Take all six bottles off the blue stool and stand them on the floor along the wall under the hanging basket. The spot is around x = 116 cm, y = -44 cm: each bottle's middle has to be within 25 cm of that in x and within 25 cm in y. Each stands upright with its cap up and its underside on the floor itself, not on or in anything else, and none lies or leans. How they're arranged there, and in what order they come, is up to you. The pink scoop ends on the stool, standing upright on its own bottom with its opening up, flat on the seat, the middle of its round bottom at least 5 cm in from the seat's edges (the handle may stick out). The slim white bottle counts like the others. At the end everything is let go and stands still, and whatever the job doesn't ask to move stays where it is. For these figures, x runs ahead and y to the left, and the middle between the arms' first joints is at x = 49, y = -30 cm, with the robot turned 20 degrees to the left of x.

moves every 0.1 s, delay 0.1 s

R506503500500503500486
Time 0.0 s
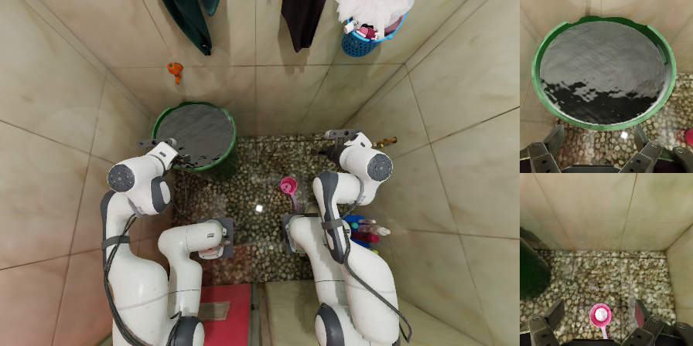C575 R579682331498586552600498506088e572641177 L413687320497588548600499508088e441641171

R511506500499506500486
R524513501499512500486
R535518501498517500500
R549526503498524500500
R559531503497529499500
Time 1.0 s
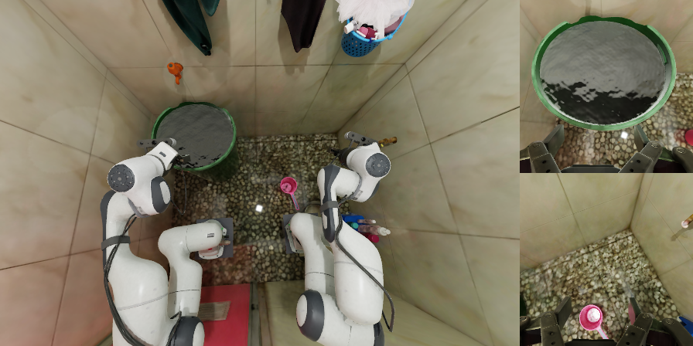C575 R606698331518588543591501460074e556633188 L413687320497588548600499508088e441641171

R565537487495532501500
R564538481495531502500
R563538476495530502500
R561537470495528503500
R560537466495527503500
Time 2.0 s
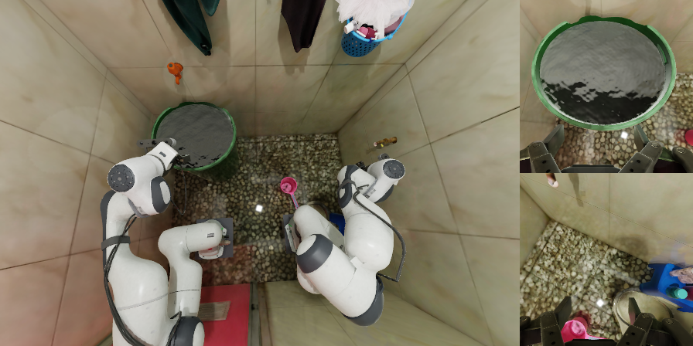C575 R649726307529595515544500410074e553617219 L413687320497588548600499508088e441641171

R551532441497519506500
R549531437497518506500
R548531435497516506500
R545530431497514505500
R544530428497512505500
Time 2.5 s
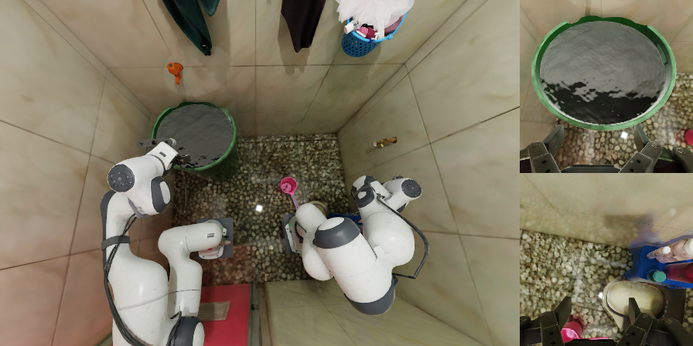C575 R664738284522597506521502402074e562613228 L413687320497588548600499508088e441641171

R540530425497511504500
R538530423497509504500
R534529420498508503500
R531528419498507502500
R527526418499506502500
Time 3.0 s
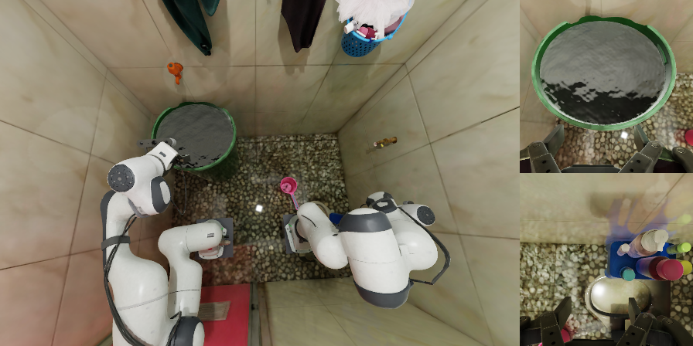C575 R676749256517599502507501400074e575612232 L413687320497588548600499508088e441641171

R524525419499505501500
R520522427499504501500
R518519434498503501500
R515514450
R513511462
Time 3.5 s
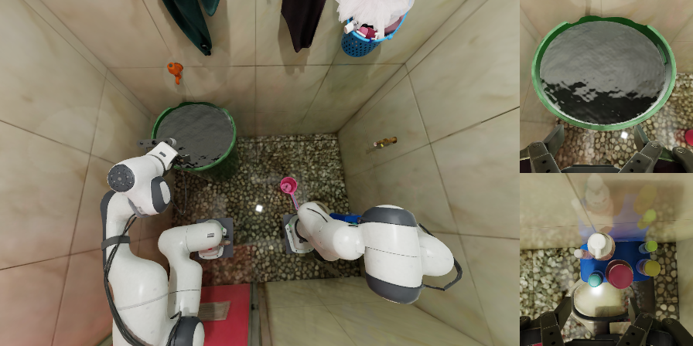C575 R682758228515599501500501400074e586613234 L413687320497588548600499508088e441641171

R510506478
R508503488
R506501493
R505499496
R505499496
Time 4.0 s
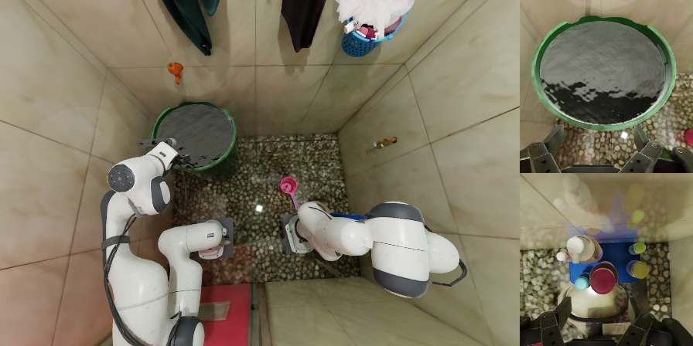C575 R684760222514599499499499400074e591614236 L413687320497588548600499508088e441641171

R505499496
R504499496
R502500497
R501501497
hold
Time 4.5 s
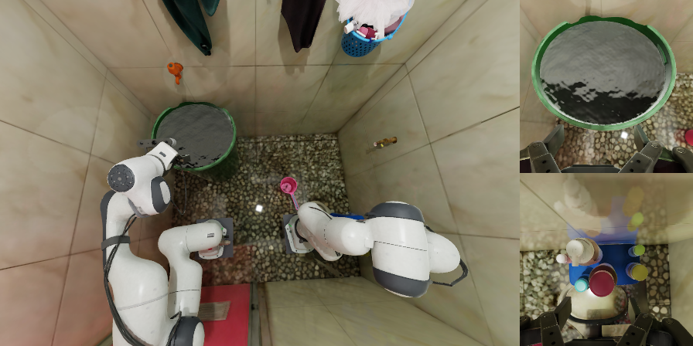C575 R685760221515599500500500400074e592615236 L413687320497588548600499508088e441641171

hold
hold
hold
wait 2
R501505501501500501500
R501511502501499502500
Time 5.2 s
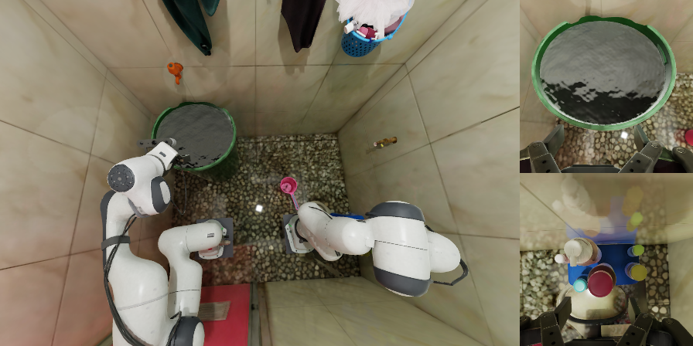C575 R685760221515599499500500400074e593615237 L413687320497588548600499508088e441641171

R503524503500497505500
R505536504499495508500
R506547506498494509500
R507556505498495510500
R505554502498496508500
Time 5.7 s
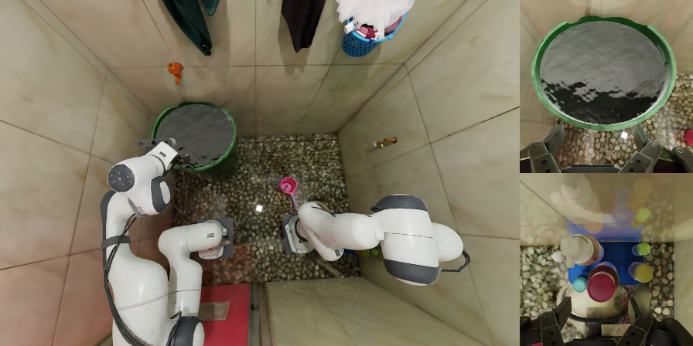C575 R686768222511599502503501400074e602618242 L413687320497588548600499508088e441641171

R505548500499498506500
R504536500499499503500
R504525501
R504512503
R503504504
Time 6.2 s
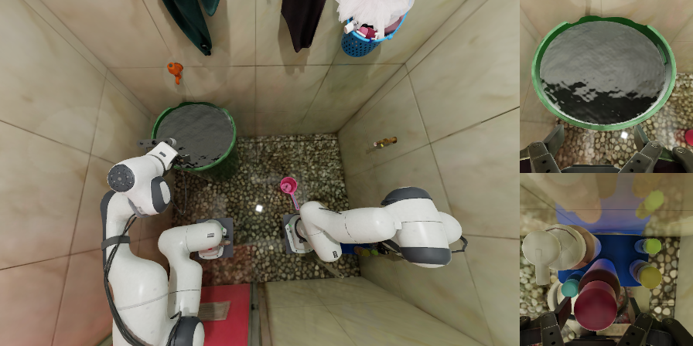C575 R686784221504600499506499400074e618627249 L413687320497588548600499508088e441641171

R503499504
R502498504
R501498504
R501498505
R501498504501500499460
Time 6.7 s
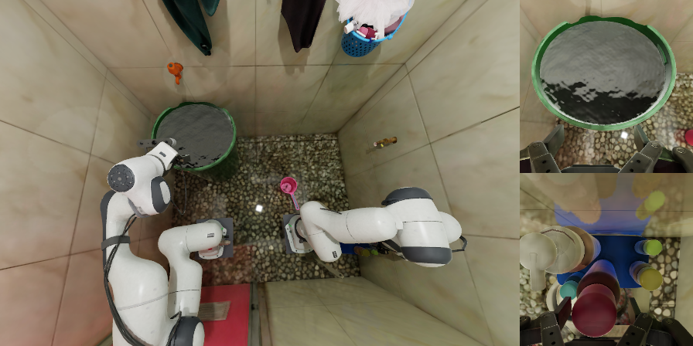C575 R687785221504600499506499400074e619628249 L413687320497588548600499508088e441641171

R500498504501500499460
R500498502501500500460
R499498501501500500460
R499498501501500500460
R499498501501500500460
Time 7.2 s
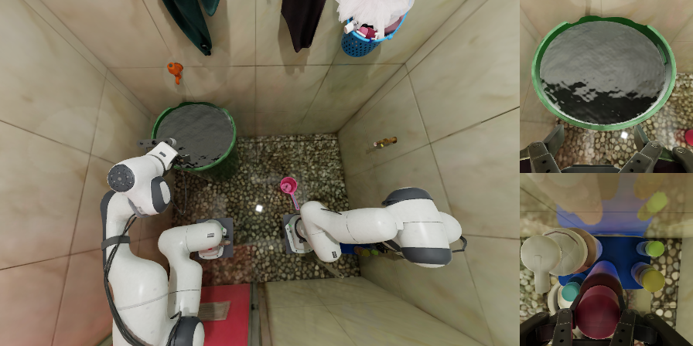C575 R687785222505600500506499400047e619628248 L413687320497588548600499508088e441641171

R498491498501500500460
R497484496
R494470490501497500490
R492456484501494500490
R490440483502493500490
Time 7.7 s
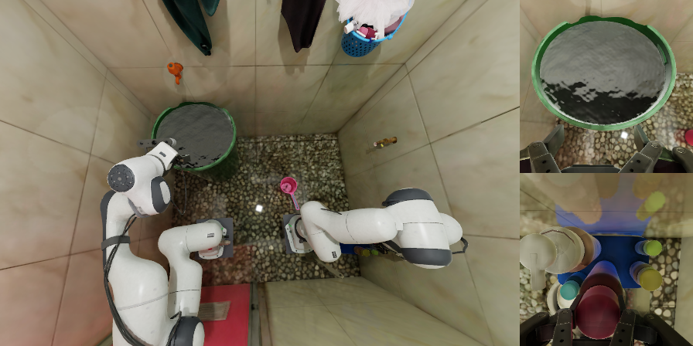C575 R687783220504600500507499400047e617627247 L413687320497588548600499508088e441641171

R488429486502493500490
R488421495503495500490
R489418503503496499490
R491417509504498499490
R493417511503498498490
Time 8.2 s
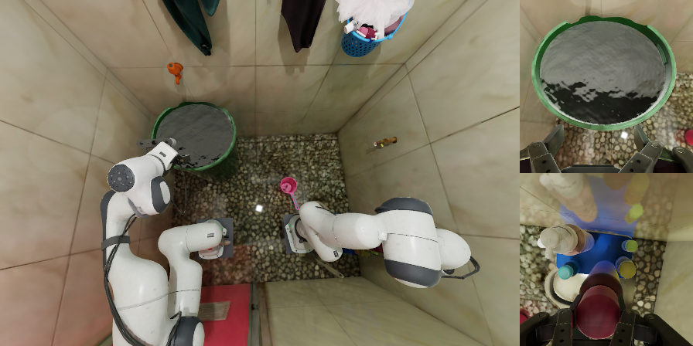C575 R685761212502600500517500401047e600617239 L413687320497588548600499508088e441641171

R494417511503499498490
R497416508502499499490
R499416504
R501415501499500499490
R502422499498500499490
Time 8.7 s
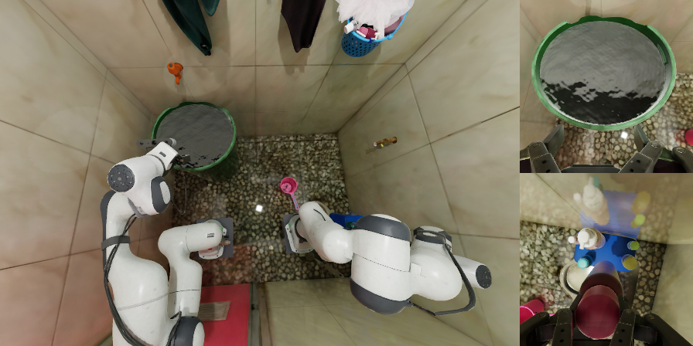C575 R683734215502600505522504402047e576613228 L413687320497588548600499508088e441641171

R503429499
R502444497
R502456496497502500490
R502471495496502500490
R502482495496502500490
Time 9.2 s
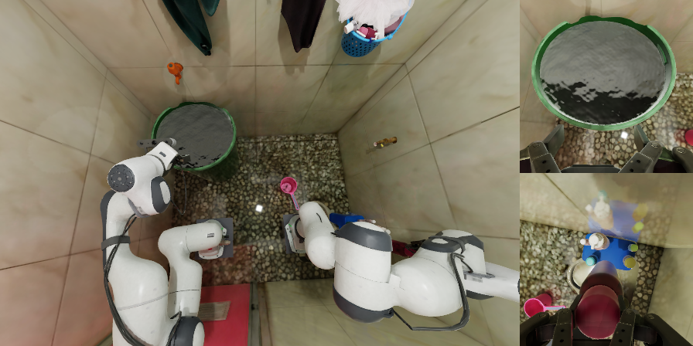C575 R683713215503600507524506403047e566614224 L413687320497588548600499508088e441641171

R502488496496502500490
R501490496496503500490
R501490496496503500490
R502490496496503500490
R502490498497502500490
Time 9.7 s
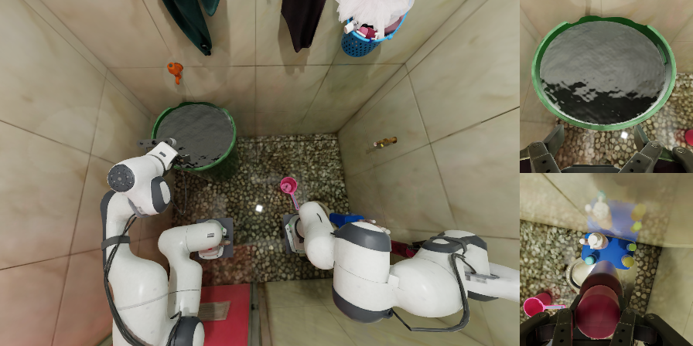C575 R683712215503600506524505403047e566614223 L413687320497588548600499508088e441641171

R502491500
R501494501
R500498501
hold
R500502502
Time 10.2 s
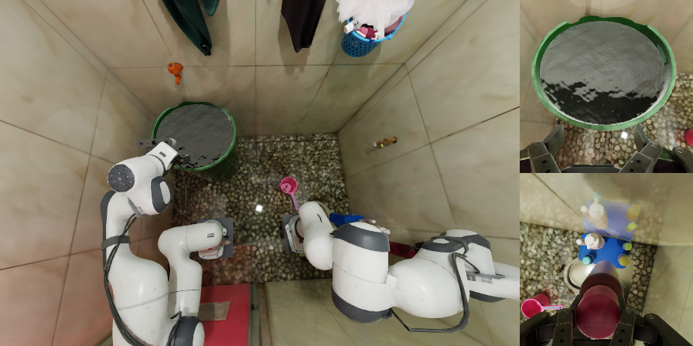C575 R684709214503600503522502402047e565614223 L413687320497588548600499508088e441641171

R500502501
R500502501
R500502500
R500502499
R500502499
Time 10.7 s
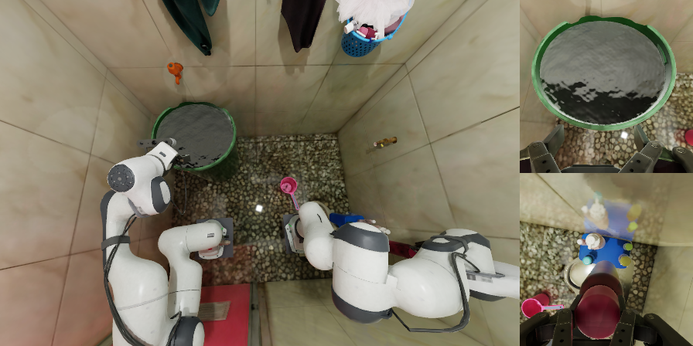C575 R684709215503600503522502403047e565614223 L413687320497588548600499508088e441641171

R500502499
hold
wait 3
R498504507
R497506515500499500490
R494511531500497500490
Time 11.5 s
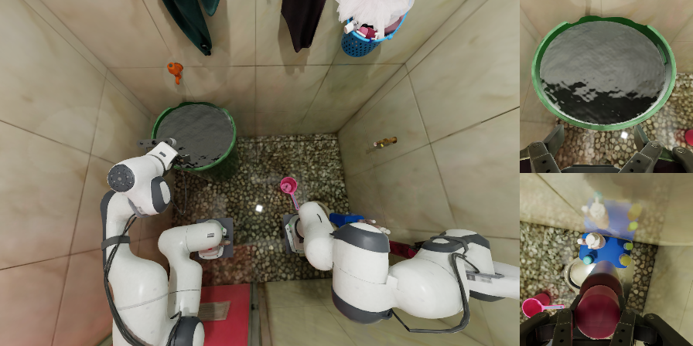C575 R684710214503600503522503403047e565614223 L413687320497588548600499508088e441641171

R491515545500496499490
R488520562500495498490
R484523574500494498490
R481525581500493498490
R479525583500493498490
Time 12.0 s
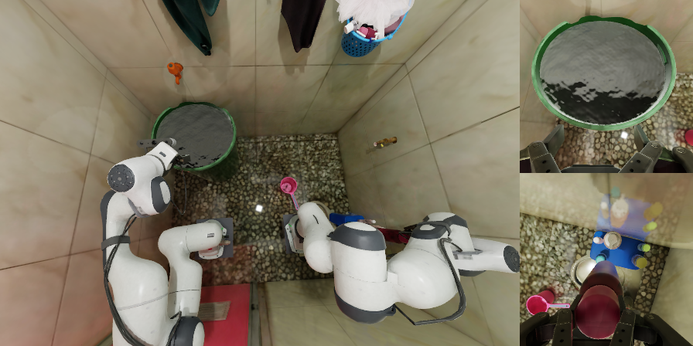C575 R680717233501600503528503404047e565614223 L413687320497588548600499508088e441641171

R479526582501493498490
R479527581501494498490
R478528581502494498490
R478530581502494499490
R479533581502494500490
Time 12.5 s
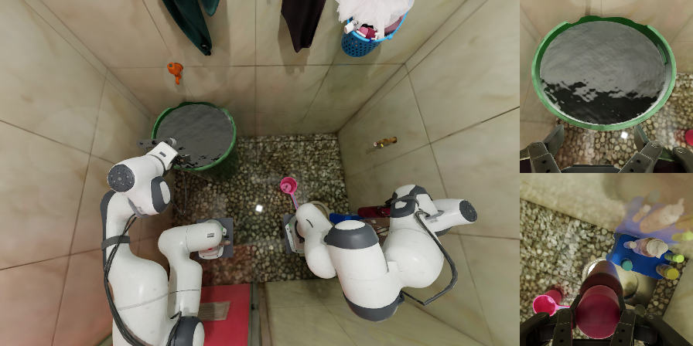C575 R672727264503600502539500408047e566613225 L413687320497588548600499508088e441641171

R480537580502495501490
R482541579501495501490
R483545578500495502490
R482548577500495502490
R482549576500495502490
